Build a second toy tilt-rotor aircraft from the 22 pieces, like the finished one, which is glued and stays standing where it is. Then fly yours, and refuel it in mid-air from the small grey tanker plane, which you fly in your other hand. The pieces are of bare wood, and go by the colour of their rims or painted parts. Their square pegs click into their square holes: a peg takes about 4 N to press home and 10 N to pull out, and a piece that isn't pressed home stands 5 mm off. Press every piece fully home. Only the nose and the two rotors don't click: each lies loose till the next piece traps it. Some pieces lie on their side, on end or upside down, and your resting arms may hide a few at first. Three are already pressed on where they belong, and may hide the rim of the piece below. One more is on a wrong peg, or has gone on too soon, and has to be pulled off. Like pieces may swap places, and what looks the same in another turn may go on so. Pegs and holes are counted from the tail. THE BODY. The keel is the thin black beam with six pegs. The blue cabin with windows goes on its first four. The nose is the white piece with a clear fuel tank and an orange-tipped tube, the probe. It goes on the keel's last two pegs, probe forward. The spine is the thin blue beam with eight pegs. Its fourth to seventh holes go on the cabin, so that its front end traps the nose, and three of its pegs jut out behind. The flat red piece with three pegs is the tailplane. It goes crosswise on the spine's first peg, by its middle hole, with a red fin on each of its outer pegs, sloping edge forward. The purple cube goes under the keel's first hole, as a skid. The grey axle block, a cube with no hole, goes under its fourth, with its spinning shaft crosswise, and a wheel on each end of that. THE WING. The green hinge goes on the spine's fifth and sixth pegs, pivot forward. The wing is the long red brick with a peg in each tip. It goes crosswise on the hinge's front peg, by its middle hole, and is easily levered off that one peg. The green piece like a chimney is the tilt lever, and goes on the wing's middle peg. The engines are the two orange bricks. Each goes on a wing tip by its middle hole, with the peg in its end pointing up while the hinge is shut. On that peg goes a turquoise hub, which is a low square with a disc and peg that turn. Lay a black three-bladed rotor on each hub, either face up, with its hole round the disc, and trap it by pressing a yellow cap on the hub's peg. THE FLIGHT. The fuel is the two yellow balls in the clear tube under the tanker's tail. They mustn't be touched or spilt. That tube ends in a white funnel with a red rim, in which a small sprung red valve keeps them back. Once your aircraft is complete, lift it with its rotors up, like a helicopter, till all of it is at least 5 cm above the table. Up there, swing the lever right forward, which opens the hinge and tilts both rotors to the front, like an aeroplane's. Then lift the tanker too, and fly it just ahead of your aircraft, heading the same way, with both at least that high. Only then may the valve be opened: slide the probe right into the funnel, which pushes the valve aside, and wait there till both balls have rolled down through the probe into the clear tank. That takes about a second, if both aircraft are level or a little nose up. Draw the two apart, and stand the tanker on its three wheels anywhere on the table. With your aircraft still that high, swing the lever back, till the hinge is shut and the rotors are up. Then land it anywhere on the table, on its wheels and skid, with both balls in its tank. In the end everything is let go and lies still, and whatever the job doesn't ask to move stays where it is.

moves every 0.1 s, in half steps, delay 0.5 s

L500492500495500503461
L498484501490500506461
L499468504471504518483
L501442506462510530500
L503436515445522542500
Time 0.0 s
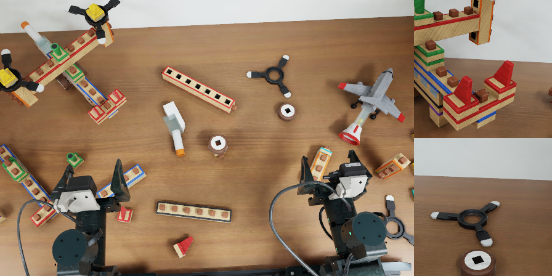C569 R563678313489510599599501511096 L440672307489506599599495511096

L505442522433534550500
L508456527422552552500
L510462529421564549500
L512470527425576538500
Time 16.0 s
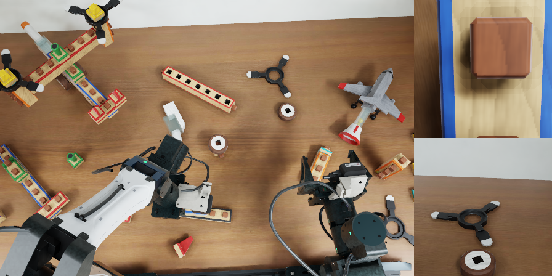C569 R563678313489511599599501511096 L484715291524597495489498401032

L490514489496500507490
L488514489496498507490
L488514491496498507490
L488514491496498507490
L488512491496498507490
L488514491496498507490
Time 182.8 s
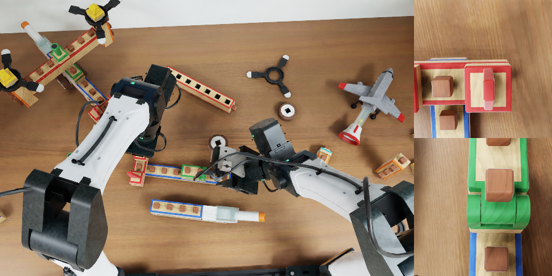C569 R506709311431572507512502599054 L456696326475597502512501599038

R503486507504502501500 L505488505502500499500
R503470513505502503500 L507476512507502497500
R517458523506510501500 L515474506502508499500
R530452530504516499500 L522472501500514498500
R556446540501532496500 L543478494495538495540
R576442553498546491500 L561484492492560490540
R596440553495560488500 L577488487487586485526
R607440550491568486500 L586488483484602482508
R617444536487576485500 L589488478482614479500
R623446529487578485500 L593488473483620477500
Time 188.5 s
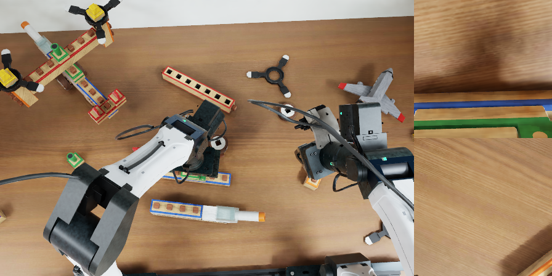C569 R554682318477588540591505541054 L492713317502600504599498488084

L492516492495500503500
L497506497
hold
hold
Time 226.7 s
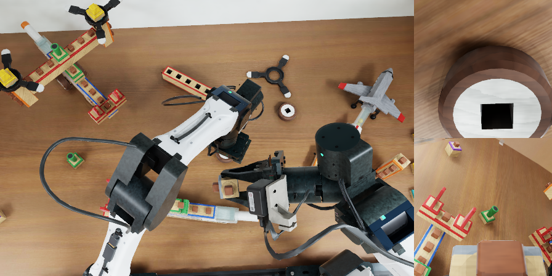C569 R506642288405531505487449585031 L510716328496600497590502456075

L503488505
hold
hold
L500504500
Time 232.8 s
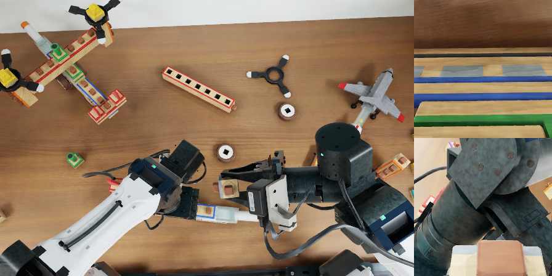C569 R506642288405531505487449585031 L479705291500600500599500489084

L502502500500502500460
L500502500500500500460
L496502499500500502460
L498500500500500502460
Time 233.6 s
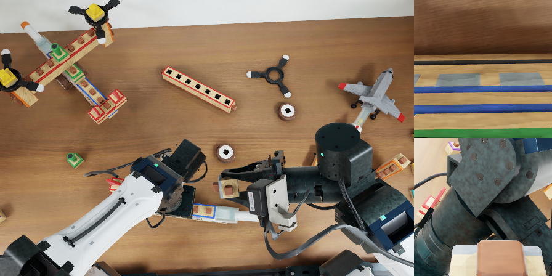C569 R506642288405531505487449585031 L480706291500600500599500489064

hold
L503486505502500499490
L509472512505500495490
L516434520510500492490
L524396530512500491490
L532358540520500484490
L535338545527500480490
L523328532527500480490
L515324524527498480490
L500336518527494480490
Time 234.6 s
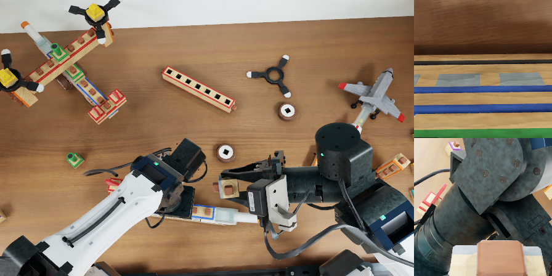C569 R506642288405531505487449585031 L479702291498600497599502489064

L486352517525492481490
L460382523520484486490
L441406533517478490490
L421432549514472493490
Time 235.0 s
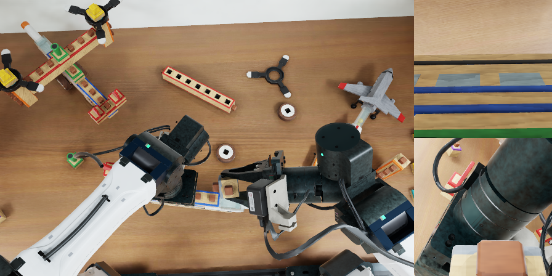C569 R506642288405531505487449585031 L482683295501600502599499489064

L408448560514468495490
L397462564513470497490
L391468561513472499490
L387468552515476499490
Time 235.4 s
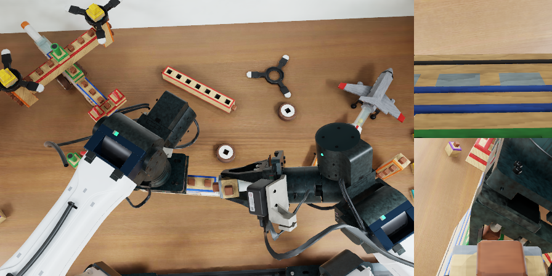C569 R506642288405531505487449585031 L478665298504600507600496496064

L385466545516476502490
L381466536516478502490
L378466531518478504490
L375466518518478504490
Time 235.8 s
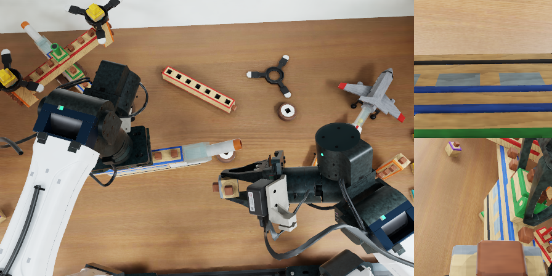C569 R506642288405531505487449585031 L457661309501600509598497520064

L374466510517478506490
L373466497515478508490
L373466491514480510490
L374466478514480510490
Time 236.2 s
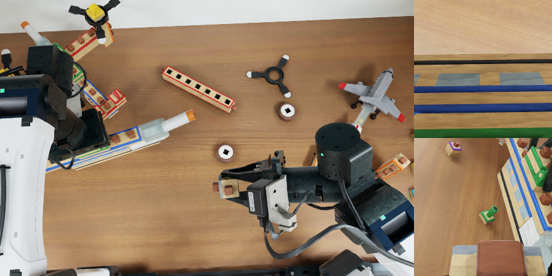C569 R506642288405531505487449585031 L435661314498600509592498538064

L375466471516480512490
L380466459514480511490
L382466452513480513490
L390472445509482512490
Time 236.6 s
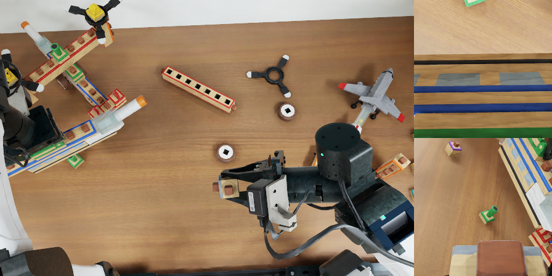C569 R506642288405531505487449585031 L413661312495599509584500554064

L399476441507484512490
L421496451505490505490
L439512461501494502490
L464540477499500496490
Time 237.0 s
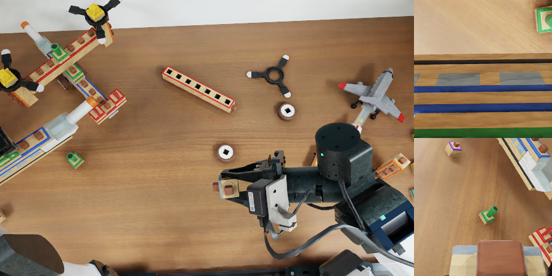C569 R506642288405531505487449585031 L394662305491599508576501565064

L483568484495502488490
L503590486490504481490
L511598490490504479490
L512582495495502486490
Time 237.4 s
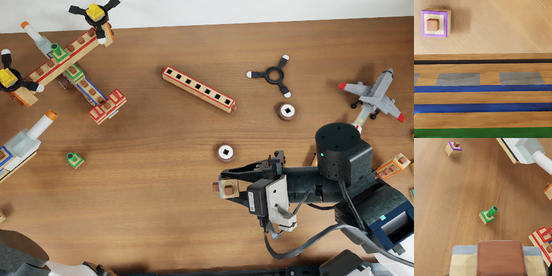C569 R506642288405531505487449585031 L376665293491599505567503574064

L509566496499500494490
L500538502504500501490
L493522504507500506490
L488504509508500508490
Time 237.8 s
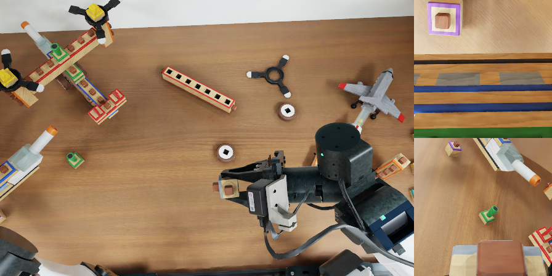C569 R506642288405531505487449585031 L375679291499600498568502574064

L488492509508500508490
L490484508508500508490
L492484506507500506490
L497484503505500503490
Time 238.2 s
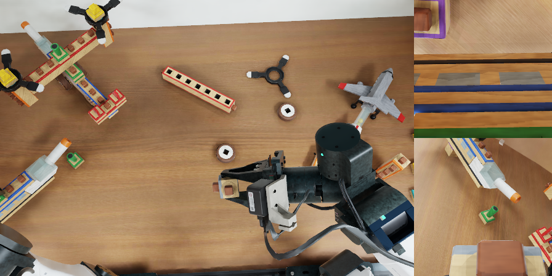C569 R506642288405531505487449585031 L376693290504600495568501573064

L497482503505500503490
L497482503505500503490
L497482503505498503490
L497484503505498503490
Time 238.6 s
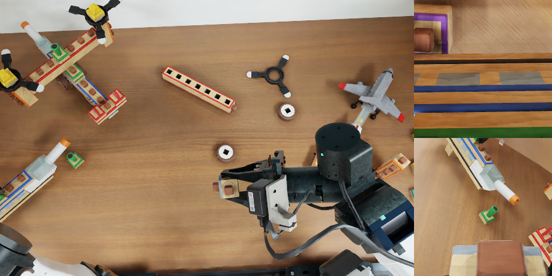C569 R506642288405531505487449585031 L374695291502600497569501573064

L497484503505498503490
L497484505505500503490
L497484505505500503490
L497484505505500505490
L497484505505500505490
L497486503
L497492503
L498498501
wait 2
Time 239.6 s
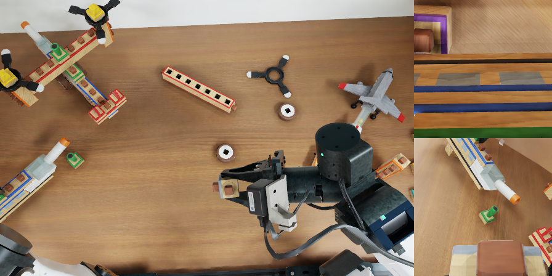C569 R506642288405531505487449585031 L374694291502600498568500573064

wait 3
L496498507
L494500515500504500490
L489500520500508500490
L487506522499510498490
L497520514496510493490
L508536508493510488490
L511540505493508488490
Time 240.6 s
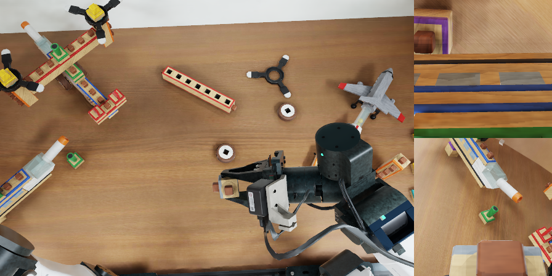C569 R506642288405531505487449585031 L374692292500600500568501573064

L506536508496506491490
L506534508496504493490
L509532506496504493490
L512534503494504490490
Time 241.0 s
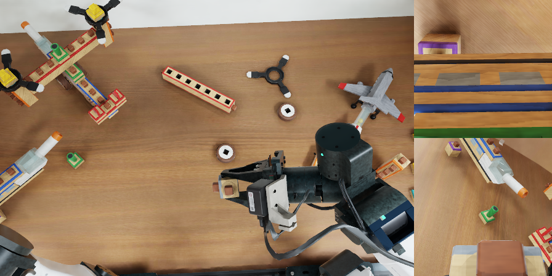C569 R506642288405531505487449585031 L371690294496600502570501571064

L514534503492504490490
L514534503492504490490
L512534503492502490490
L510530500494502490490
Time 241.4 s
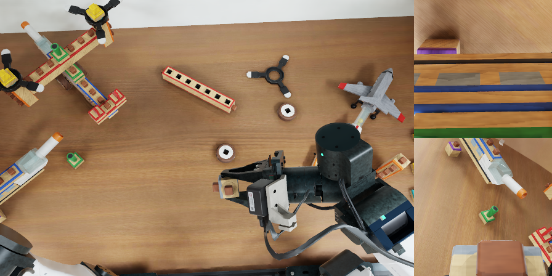C569 R506642288405531505487449585031 L370690294496600503571501570064

L509520498496500493490
L507510497
L507506497
L507506497
L505506497
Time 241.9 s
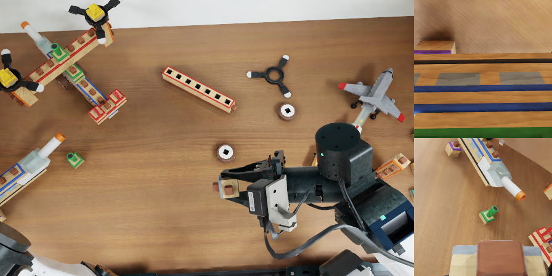C569 R506642288405531505487449585031 L371693295498600501572501569064

L502502499
hold
hold
hold
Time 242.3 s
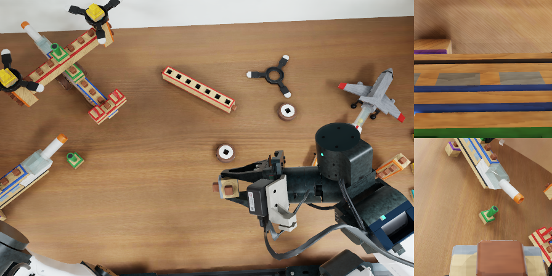C569 R506642288405531505487449585031 L371694295499600500572500569064

L498494501
L497488503501500502490
L500492502501500502490
L507496497499500498490
L502496499500500500490
L498496501
L495496503
L498496501
L498496501
L497496503
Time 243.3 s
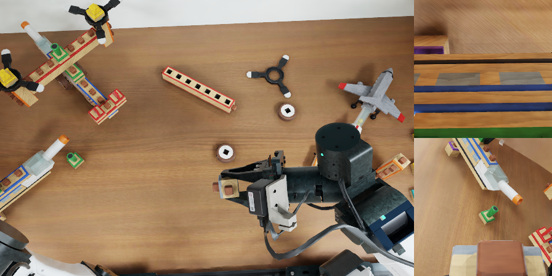C569 R506642288405531505487449585031 L372695295501600499572500569064

L498496501
L497496503
L498496501
L498496501
L498496501
L498496501
L498496501
L498496501
L498496501
L498496501
L498496501
L498500501
L498504501
L500508500
L500510500499500498490
L500514500
L502516500
L502516499
L502514499
L502514499
L502514499
L502514499
L503512497
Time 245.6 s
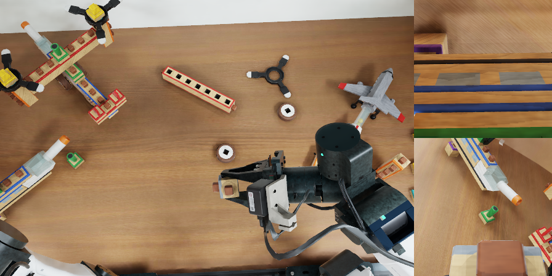C569 R506642288405531505487449585031 L372695295501600499572500569064

L505512497
L505512497
L505512497
L505502497
L505500497
L505500497
L505502497
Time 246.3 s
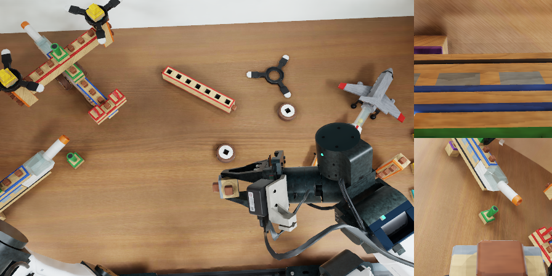C569 R506642288405531505487449585031 L371696295501600499572500569064

L505502497
L505502497
L503500497
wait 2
L507506497499500498490
L512514495497500495490
L516522493497500493490
L517526496497500493490
L519528496498500489490
L519532498497500487490
L527532490499498487490
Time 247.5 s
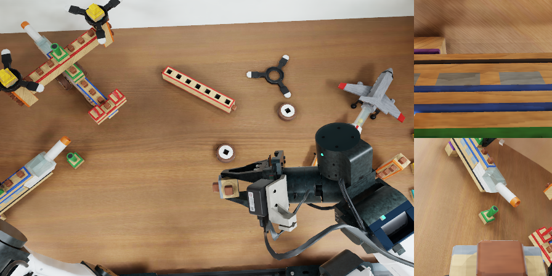C569 R506642288405531505487449585031 L372698295502600498573500569064

L537532484501498486490
L518532502499498485490
L494532525497500485490
L506530510494498480490
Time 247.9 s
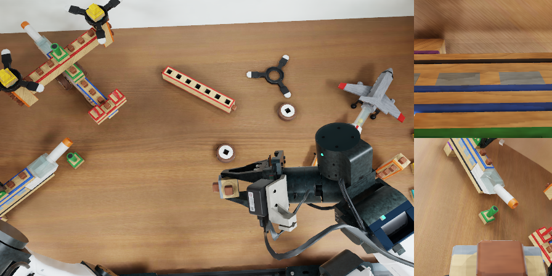C569 R506642288405531505487449585031 L373698294501600499573500569064

L525530491496498483490
L519522496500498490490
L507514504505498495490
L501506504505498497490
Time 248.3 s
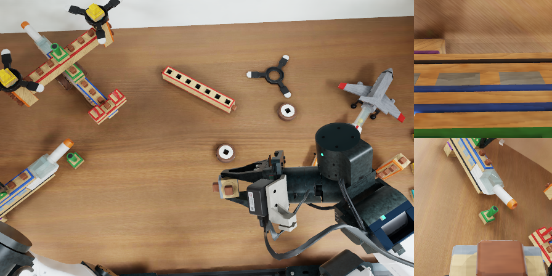C569 R506642288405531505487449585031 L373698294500600499573500569064

L497498503504498501490
L496498501
L494498501501498502490
L494500501
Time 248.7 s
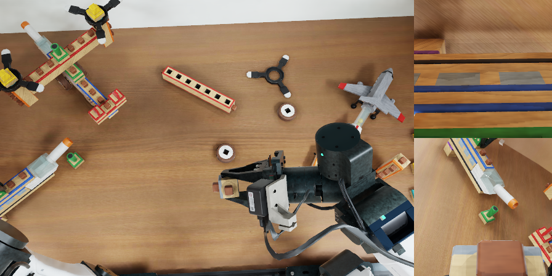C569 R506642288405531505487449585031 L373698294501600498573500569064

L494500501
L494498501
L494498501
L494498501
L494498501
L496498501
L496498501
L496498501
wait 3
L495486505
L490472508503500505490
L480432514506500508490
L473394518507500512490
L478372522507502512490
L493376521504504509490
L521398517501506504490
L538416523500510502490
L581434531494518501490
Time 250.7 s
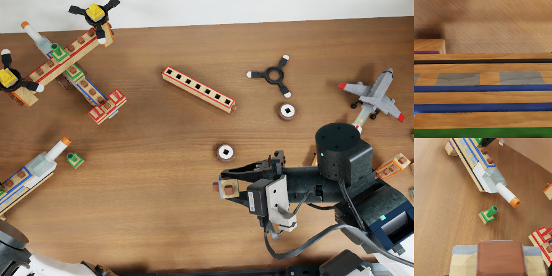C569 R506642288405531505487449585031 L372694295501600499572500569064

L612438541493524503490
L641444537492528506490
L657448524493528511490
L662460501491528512490
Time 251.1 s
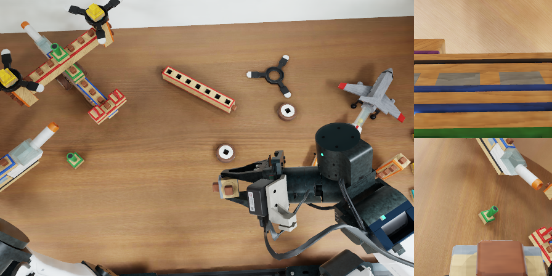C569 R506642288405531505487449585031 L372678297499600500573500568064

L657472488492526517490
L647482469493526519490
L642484455495526521490
L616494443496522524490
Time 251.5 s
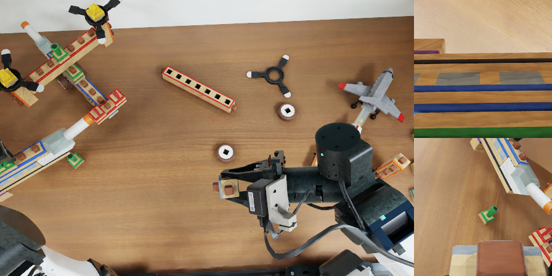C569 R506642288405531505487449585031 L392673306502600496584501555064

L595506436498520524490
L557526440497510522490
L530538450497502522490
L504554464497496520490
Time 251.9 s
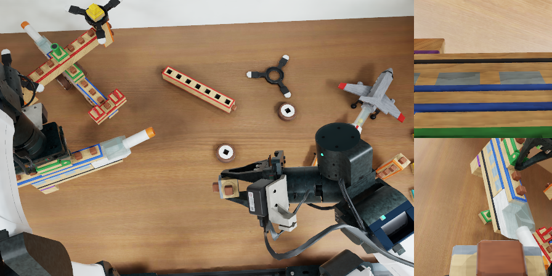C569 R506642288405531505487449585031 L422672307496600493593506535064

L495564470498496518490
L488562481501496515490
L486554489503498513490
L484540496504498511490
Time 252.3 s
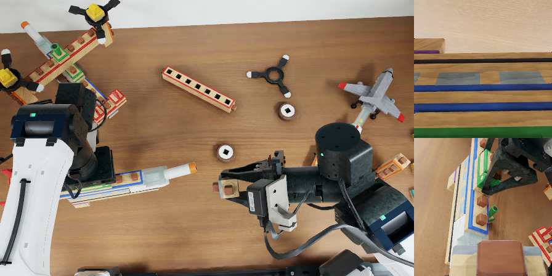C569 R506642288405531505487449585031 L442677297488599490597514521064

L486532499504500509490
L487522501504500509490
L488516499502500509490
L486512499500500508490
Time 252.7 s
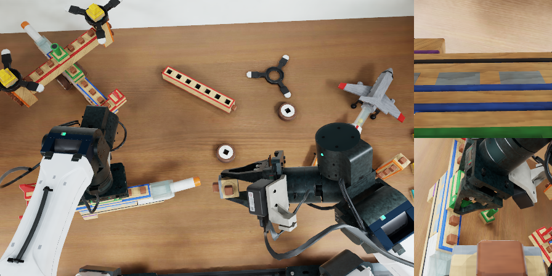C569 R506642288405531505487449585031 L443691294485598489596517523064

L486512499500502508490
L486510499500502510490
L486510497498502510490
L485510501500502508490
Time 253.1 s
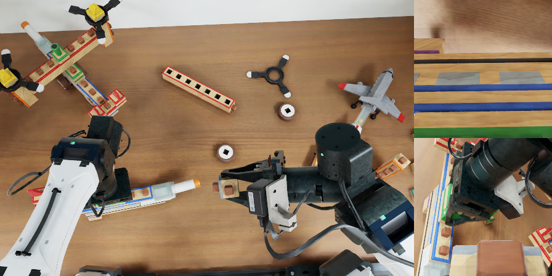C569 R506642288405531505487449585031 L443698294485598492595517524064

L486510507502502509490
L486508505500502508490
L488508505500502508490
L488508505500502508490
